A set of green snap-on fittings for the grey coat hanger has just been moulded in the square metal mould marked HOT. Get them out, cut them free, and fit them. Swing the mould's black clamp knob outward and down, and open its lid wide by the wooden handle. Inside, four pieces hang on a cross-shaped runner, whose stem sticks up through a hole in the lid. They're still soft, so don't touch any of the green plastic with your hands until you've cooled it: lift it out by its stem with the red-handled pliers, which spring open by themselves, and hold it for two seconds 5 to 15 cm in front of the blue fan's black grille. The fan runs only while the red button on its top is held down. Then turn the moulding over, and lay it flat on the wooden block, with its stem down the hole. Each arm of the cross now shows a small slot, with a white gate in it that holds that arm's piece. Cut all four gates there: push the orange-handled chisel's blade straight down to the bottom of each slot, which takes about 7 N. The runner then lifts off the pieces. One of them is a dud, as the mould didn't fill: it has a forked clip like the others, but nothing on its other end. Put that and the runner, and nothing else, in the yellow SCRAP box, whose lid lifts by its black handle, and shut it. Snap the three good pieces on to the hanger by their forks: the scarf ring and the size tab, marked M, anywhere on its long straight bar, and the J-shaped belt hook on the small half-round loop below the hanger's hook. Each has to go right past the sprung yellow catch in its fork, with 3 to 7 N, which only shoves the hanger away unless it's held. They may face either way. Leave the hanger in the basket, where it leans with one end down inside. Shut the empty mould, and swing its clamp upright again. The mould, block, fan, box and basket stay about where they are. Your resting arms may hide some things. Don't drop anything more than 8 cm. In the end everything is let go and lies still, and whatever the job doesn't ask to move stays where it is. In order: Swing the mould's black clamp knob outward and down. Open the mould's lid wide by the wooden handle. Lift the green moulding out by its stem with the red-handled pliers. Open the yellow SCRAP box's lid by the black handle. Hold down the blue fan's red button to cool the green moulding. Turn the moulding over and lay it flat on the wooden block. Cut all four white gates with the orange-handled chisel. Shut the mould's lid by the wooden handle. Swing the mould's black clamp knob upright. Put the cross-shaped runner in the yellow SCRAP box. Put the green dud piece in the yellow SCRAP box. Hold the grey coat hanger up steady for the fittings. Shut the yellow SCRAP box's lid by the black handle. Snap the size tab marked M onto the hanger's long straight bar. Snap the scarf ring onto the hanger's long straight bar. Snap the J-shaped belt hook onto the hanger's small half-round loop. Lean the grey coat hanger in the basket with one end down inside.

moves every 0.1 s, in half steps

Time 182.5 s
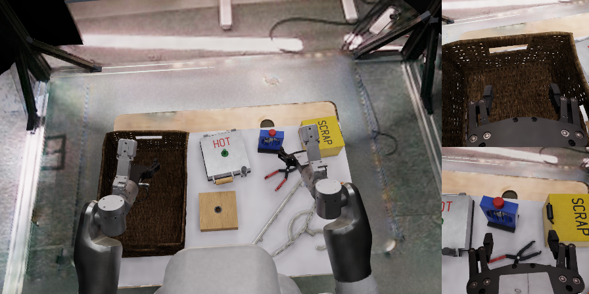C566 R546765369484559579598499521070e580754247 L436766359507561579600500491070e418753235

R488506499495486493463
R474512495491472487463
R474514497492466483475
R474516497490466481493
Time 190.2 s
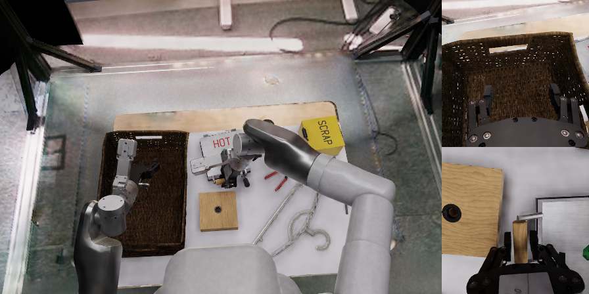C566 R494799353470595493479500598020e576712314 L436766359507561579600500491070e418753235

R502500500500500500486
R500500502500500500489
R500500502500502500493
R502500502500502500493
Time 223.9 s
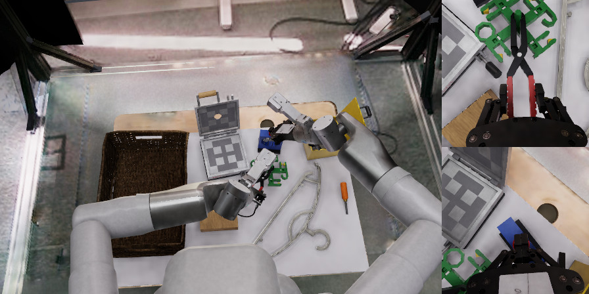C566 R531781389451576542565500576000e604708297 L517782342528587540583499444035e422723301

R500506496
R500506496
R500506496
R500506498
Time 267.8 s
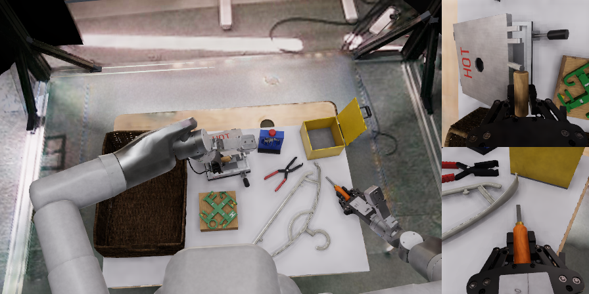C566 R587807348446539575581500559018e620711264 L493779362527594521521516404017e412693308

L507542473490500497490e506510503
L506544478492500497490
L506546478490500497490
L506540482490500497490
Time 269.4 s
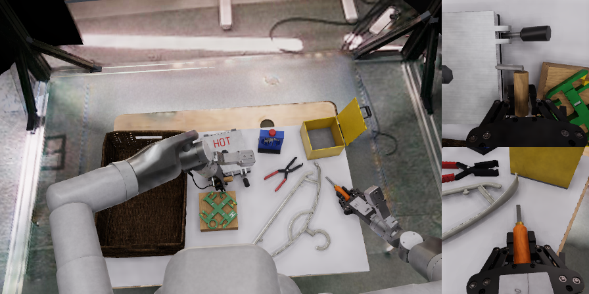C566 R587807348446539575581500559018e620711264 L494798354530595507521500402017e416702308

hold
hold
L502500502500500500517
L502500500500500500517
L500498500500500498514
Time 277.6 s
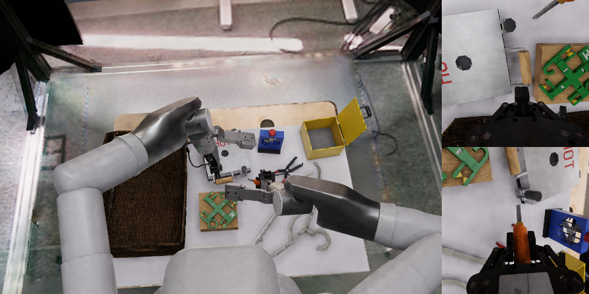C566 R520781347475585547500451587018e609709289 L491783358523597490510488401000e427684313

R480490500499490490490 L449500509494506499500
R477494494495484485490 L441500508492510495500e475508493
R471492493496482483490 L420502514492508497500e471510493
R482492502499490490490 L451502507494504497500
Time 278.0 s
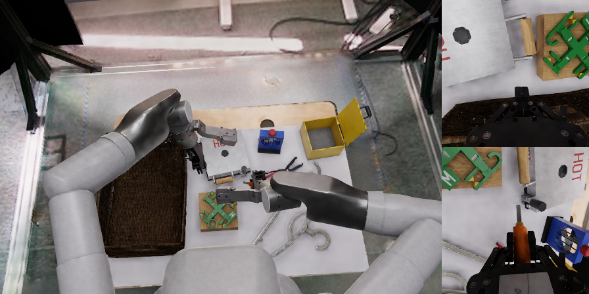C566 R516780345480588542487455589018e604706297 L479783360525596484504482402000e422685312

R476492496495484485490 L482504502
R469492489490478477490
R457486490492472475490
R459484492492472475490
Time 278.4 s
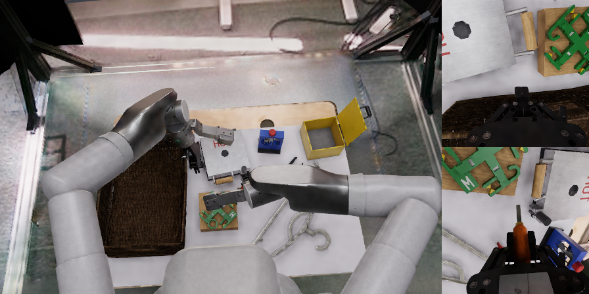C566 R510779341488594532466466588017e593698309 L477783360525595483503482402000e422685312

R461486492493472473490
R460486494493472473490
R459488492492472475490
R459488490490474475490 Le508490503
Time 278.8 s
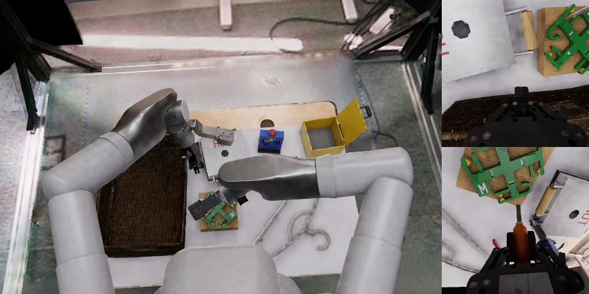C566 R502777338501597523444482581017e576687319 L477784360525595483503481402000e422685312

R463490488490476475490e405444525 Le508490503
R467490493494478479490e414448516 L498496504
R476492498496482483490 L500496504
R482498498497486488490 L502496504
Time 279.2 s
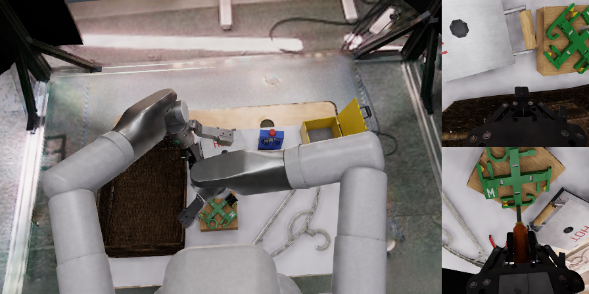C566 R496776336512598518432495573018e561679322 L477784360524595482503481402000e423684312

R484504496497490490490 L502498502
R486508495497492492490e458480500
R490506499499494494490e468480499
R497506506
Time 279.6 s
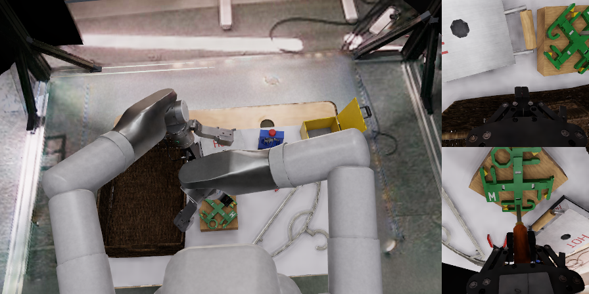C566 R494777335516597517428500569018e554676322 L477784360524595483503481402000e423684312

R500510502
R500514500
R498510500
R498504500
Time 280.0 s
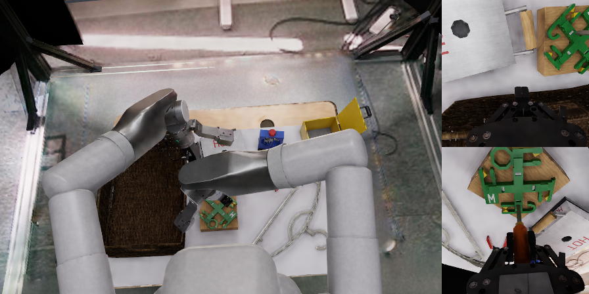C566 R494779335516597517428500569018e553677322 L477783360524595483503482402000e423684312

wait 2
R500504502
R500508502
R502510500
R502508500
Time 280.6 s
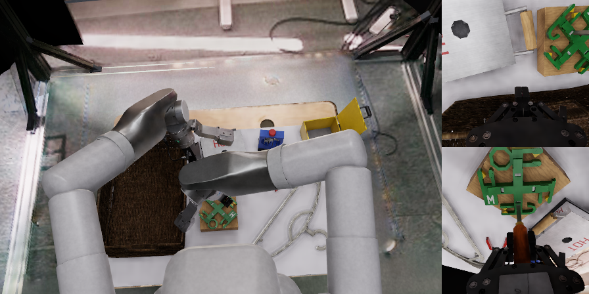C566 R494780335516597517428500569018e553678322 L477783360524595483503482402000e423684312

R500504500
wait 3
R500504502
R498504502
R500504500
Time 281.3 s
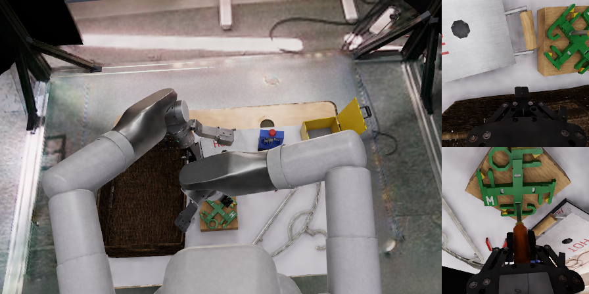C566 R494781335516597517428500569018e553679322 L477783360524595483503482402000e423684312

R500504500
R500506500
R500506500
R500506500
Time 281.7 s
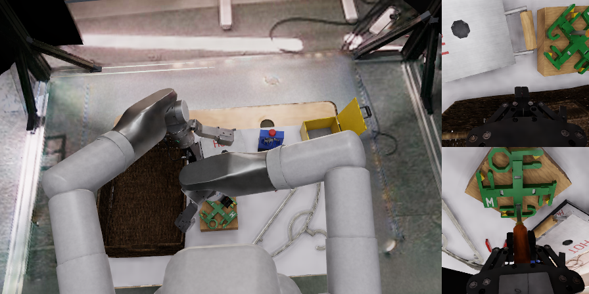C566 R494782335516597517428500569018e553679322 L477783360524595483503482402000e423684312

R500506500
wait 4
R502504500
R502506500
R502506498
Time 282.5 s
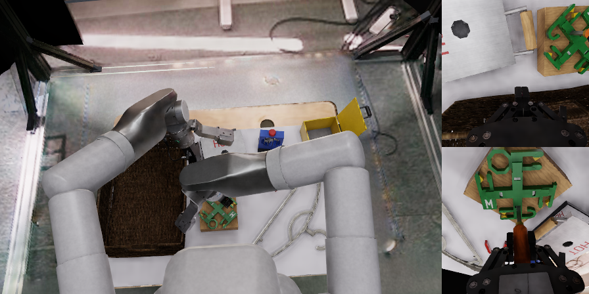C566 R494783336516597517428500569018e553680323 L477783360524595483503482402000e423684312

R502506498
R502506498
R502506498
R502506498
R502506498
R502506498
R502506498
R502506498
R502506498
R502506498
R502506498
R502506498
R502506498
R502506498
R502506498
R502506498
R502500500
R500496500
R500492500
R500486500
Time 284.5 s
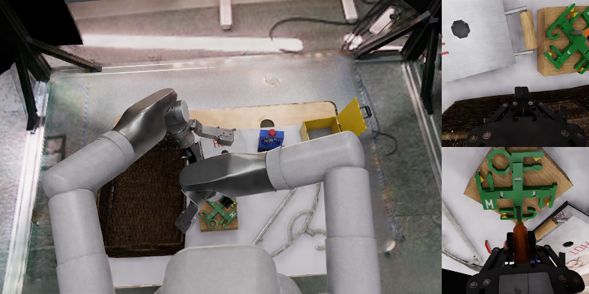C566 R494783335516597517428500569018e552680323 L477783360524595483503482402000e423684312

R500480500
R500478500
R487480487
R474482475
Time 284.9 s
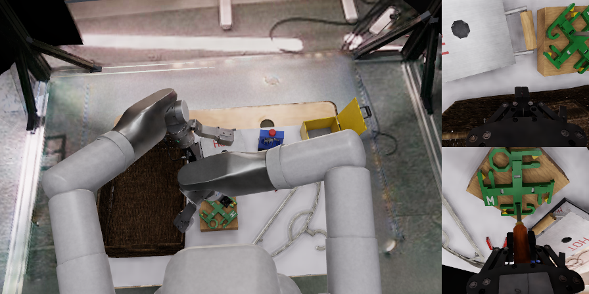C566 R493779334517597517428500569018e552678322 L477783360524595483503482402000e423684312

R469490469
R474494473
R478498476e476490498
R484498480e480488496
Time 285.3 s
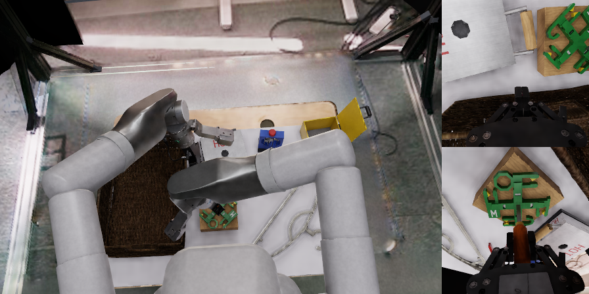C566 R488779329516597517428500569018e547677322 L477783360524595483503482402000e423684312

R489500489
R491502491
R491506489
R491504491
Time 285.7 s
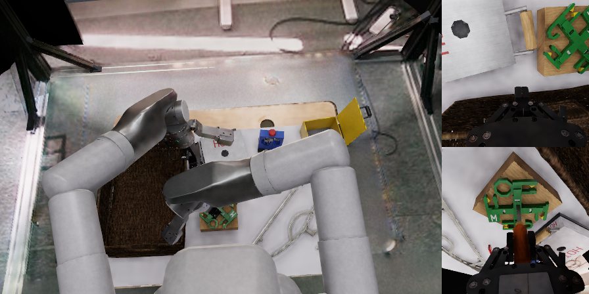C566 R486780327516597517428500569018e545678322 L477783360524595483503482402000e423684312

R494506495
R498510498
R500506500
hold
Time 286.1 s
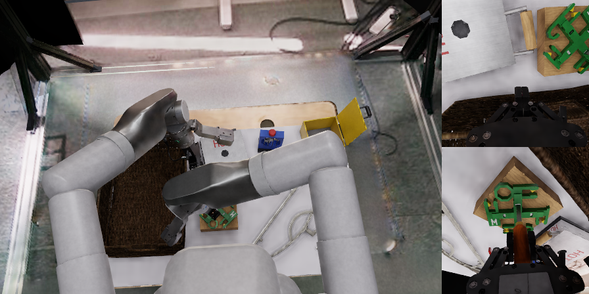C566 R486781327516597517428500569018e544679322 L477783360524595483503482402000e423684312

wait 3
R500498498
R502498498
hold
R502500500
R502502500
hold
R502504500
R502506500
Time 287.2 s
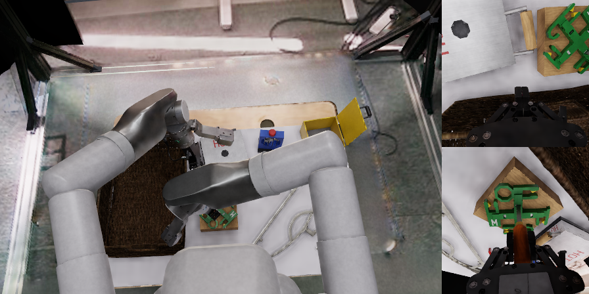C566 R486781327516597517428500569018e544679322 L477783360524595483503482402000e423684312

R502506500
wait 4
R502502502
R502504502
R502506502
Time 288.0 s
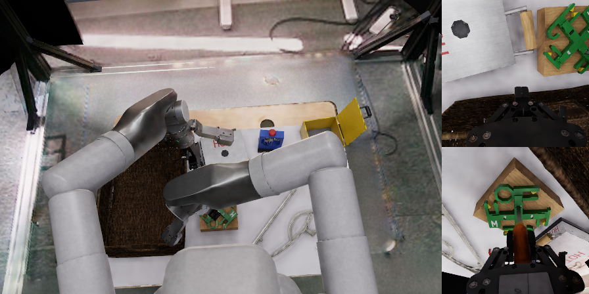C566 R486782327516597517428500569018e544680322 L477783360524595483503482402000e423684312

R502508500
R502508500
R504508498
R504506498
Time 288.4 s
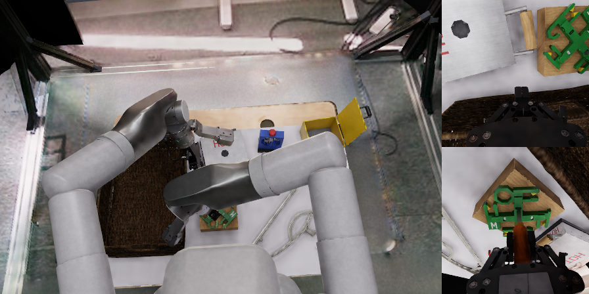C566 R486783327516597517428500569018e544680322 L477783360524595483503482402000e423684312

R502506500
R502504500
R504504500
R504506500
R502506498
R502504498
R504504500
R504506500
R502506498
R502504498
R504504500
R504504500
R502500500
R502494502
R502488502
R502484500
R500482498
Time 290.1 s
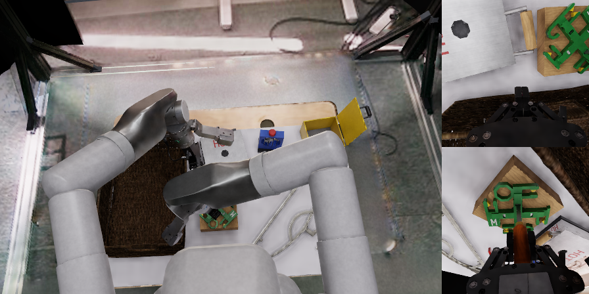C566 R486781327516597517428500569018e544679322 L477783360524595483503482402000e423684312

R500480498
R502478500500488502490
R506478501500476502490
R510486501500468500490
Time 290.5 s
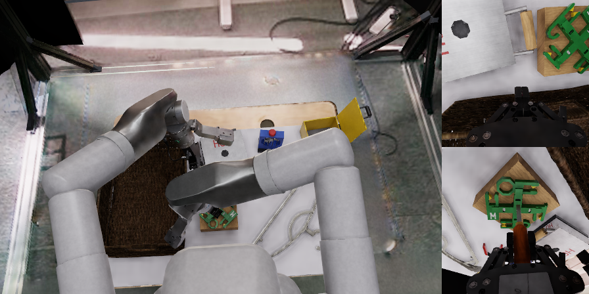C566 R486778327513597518420500560018e546675322 L477783360524595483503482402000e423684312

R510494501500464498490
R510496501500464498490
R510496501502464500490
R512498501502464500490
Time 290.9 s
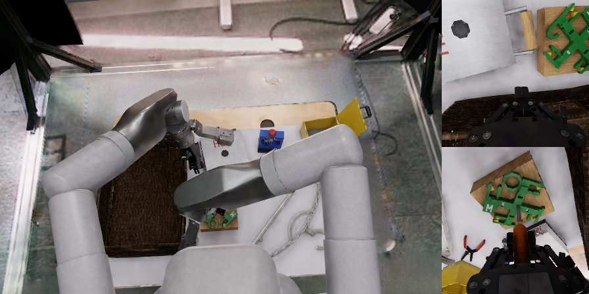C566 R487777327509597522408499539018e549671321 L477783360524595483503482402000e423684312

R512498499500464500490
R512498501500464500490
R512498501500464498490
R512498501500464498490e528496499
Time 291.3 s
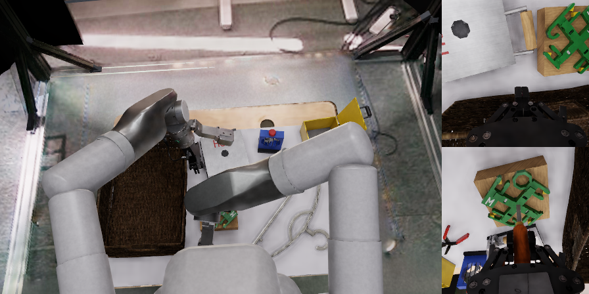C566 R489777327502597524400500509018e553667320 L477783360524595483503482402000e423684312

R510496501500464500490e532500499
R510498497498466500490
R510498497500464500490
R510498501502464500490
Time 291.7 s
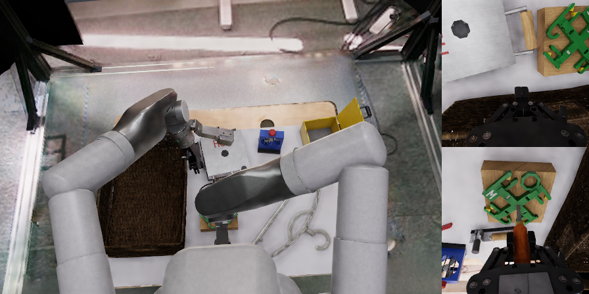C566 R490777327495597523402499482018e558666320 L477783360524595483503482402000e423684312

R512498499500464500490
R512498499500464500490
R512498501500466498490e526498497
R512498501500466498490e528502497
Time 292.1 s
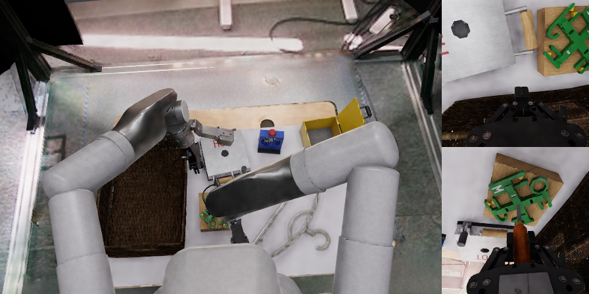C566 R492777327490597522410500456018e562664319 L477783360524595483503482402000e423684312

R508498499500464500490
R510500497500464500490
R512500499500466500490
R510506499500472500490
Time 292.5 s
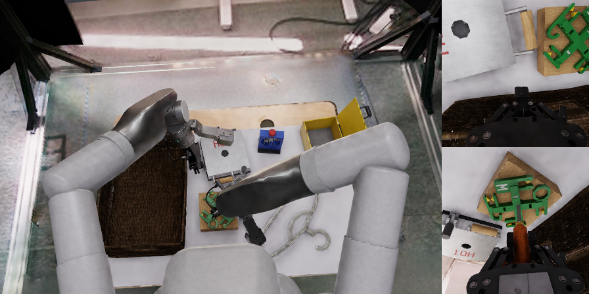C566 R494777327484597518424500435017e566663318 L477783360524595483503482402000e423684312

R508510501500476500490e524518500
R506506499500486498490e522522502
R502508498
R498512500
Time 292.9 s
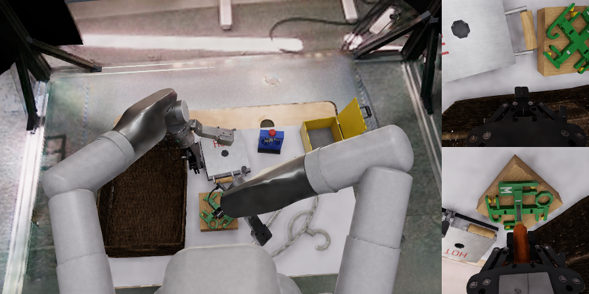C566 R495779327483597517430501428017e569666318 L477783360524595483503482402000e423684312

R500512500
R500506498
Re508510501
Re508510501
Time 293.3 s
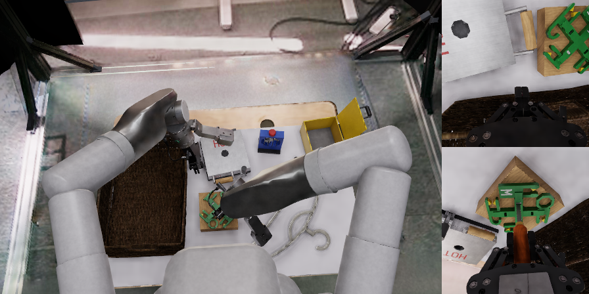C566 R495780327484597517430501428018e569668319 L477783360524595483503482402000e423684312

hold
hold
hold
R500500504
R498502504
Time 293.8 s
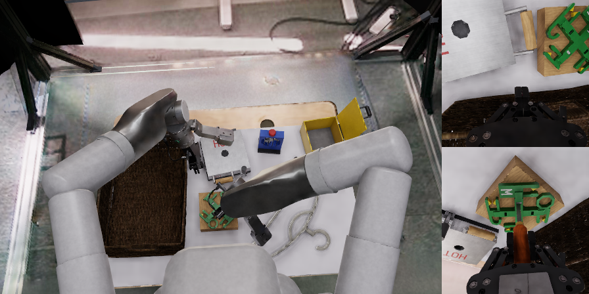C566 R495780327484597517430501429018e569668319 L477783360524595483503482402000e423684312

R498504502
R498504500
R498504498e508514503
R498504498e508516503
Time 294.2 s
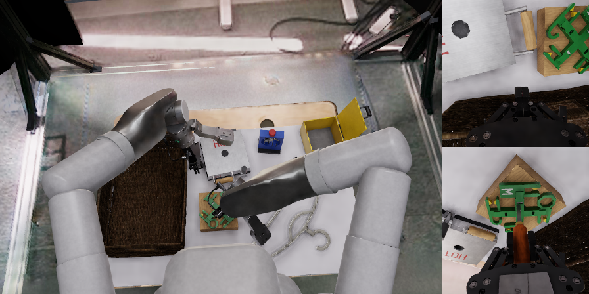C566 R494781327484597517430501428018e569670319 L477783360524595483503482402000e423684312

R498506498
R500504500
R500504500
R500506500
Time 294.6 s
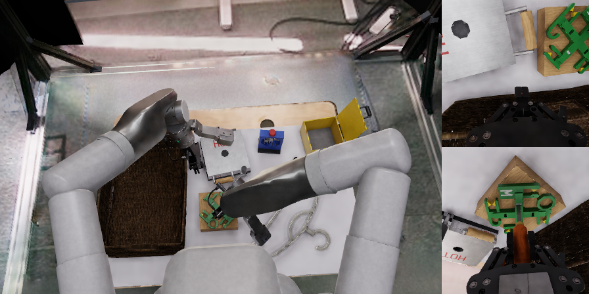C566 R494782327483597517430501428018e570671319 L477783360524595483503482402000e423684312

R500504498
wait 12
R502500498
R502498498
R502498496
R502500496
hold
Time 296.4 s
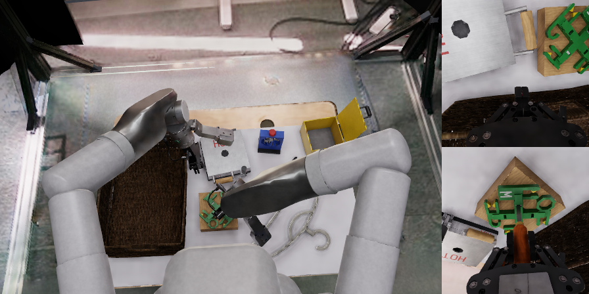C566 R494782327483597517430501428018e570671319 L477783360524595483503482402000e423684312

R502502498
R502504498e508512501
R500504498e510514501
hold
hold
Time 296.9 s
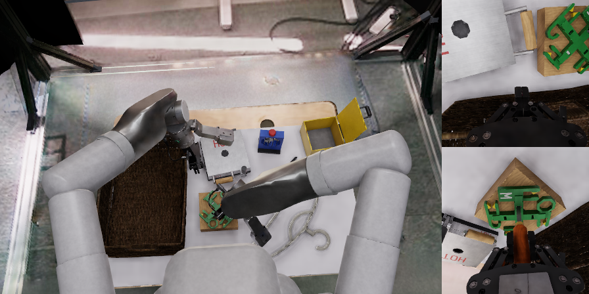C566 R495783327483597517430501428018e571673319 L477783360524595483503482402000e423684312

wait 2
R500502500
R500504500
R500506500
R502508500
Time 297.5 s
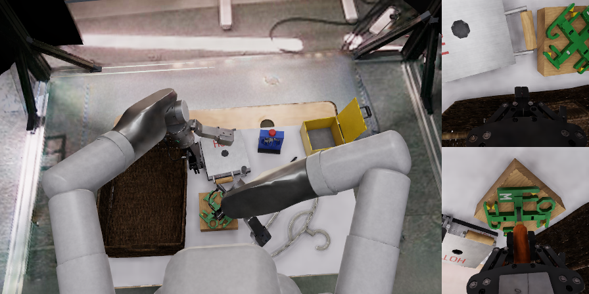C566 R494783327483597517430500428018e571674319 L477783360524595483503482402000e423684312

R502506500
R502504500
R502504500
R502504500
R502504500
R502504500
R502504500
R502504500
R502504500
R502504500
R502504500
R502504500
R502504500
R500500500
R500494502
R500488502
R500484502
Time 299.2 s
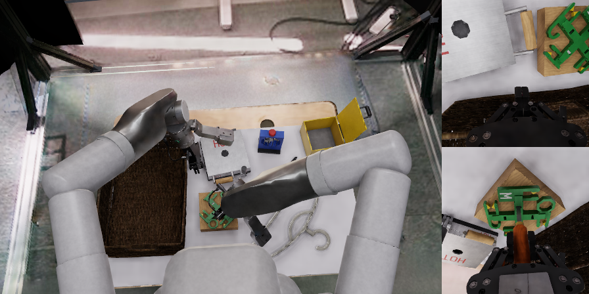C566 R495783327484597517430500428018e571673319 L477783360524595483503482402000e423684312

R500482502
R500480502
R487480515
R473482526
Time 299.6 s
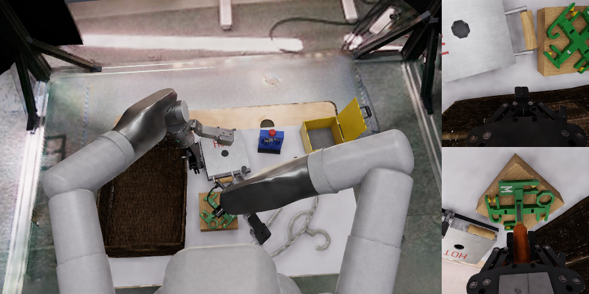C566 R494780327484597516430500428018e571671319 L477783360524595483503482402000e423684312

R467488531
R471494527
R476498522
R481498514
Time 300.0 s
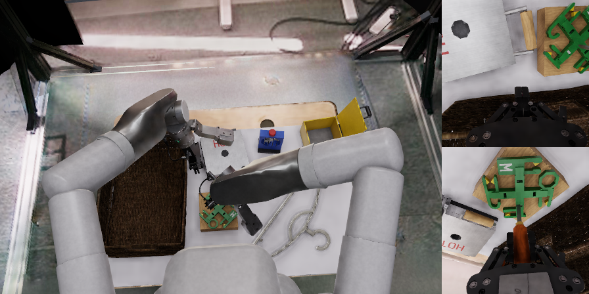C566 R488778333484597517430501429018e567671320 L477783360524595483503482402000e423684312

R485502511
R487504509
R489506509
R489504507
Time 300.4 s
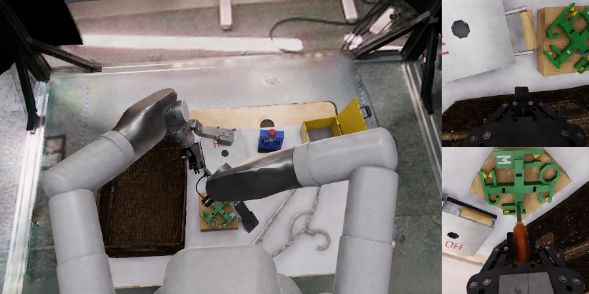C566 R487779335484597517430500429018e565672320 L477783360524595483503482402000e423684312

R494506503
R496510502
R498506500
hold
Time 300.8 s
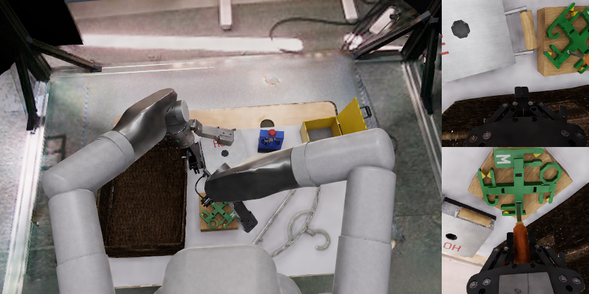C566 R486780335483597517430500429018e564673321 L477783360524595483503482402000e423684312

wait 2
R498502500
R498502498
R500504498
R500504498
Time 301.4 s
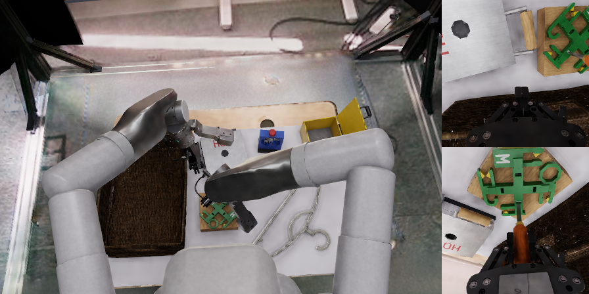C566 R486781335483597517430500429018e564674321 L477783360524595483503482402000e423684312

R500506498
R500506498
R500506500
R500506500
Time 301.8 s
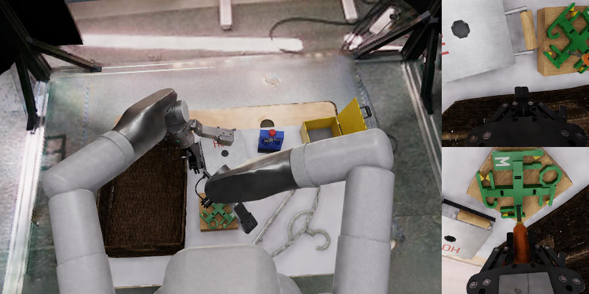C566 R486782335483597517430500428018e563674321 L477783360524595483503482402000e423684312

hold
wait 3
R498500500
R498500502
R498502502
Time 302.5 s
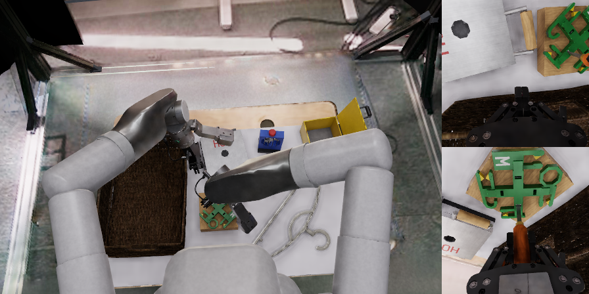C566 R486782335483597517430501428018e563674321 L477783360524595483503482402000e423684312

hold
R500504500
R500506500
R500508500
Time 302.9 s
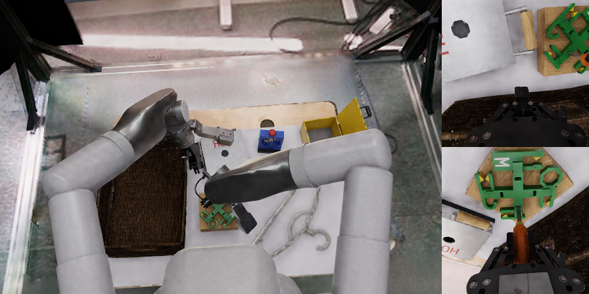C566 R486783335483597517430501428018e563675321 L477783360524595483503482402000e423684312

R500508500
R500504500
R502504500
R502504500
R500504500
R502504500
R502504500
R502504500
R502504500
R502504500
R502504500
R502504500
R502504500
R502504500
R500500500
R500494502
R500490500
R500486500
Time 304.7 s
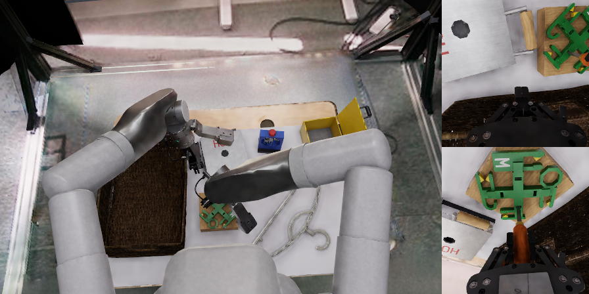C566 R486783335484597517430501428018e563675321 L477783360524595483503482402000e422683312

R498482502 L496470500
R500482502 L492440499500498500500
R500484502 L490426503
R506474503496506504490 L475438488504490496500
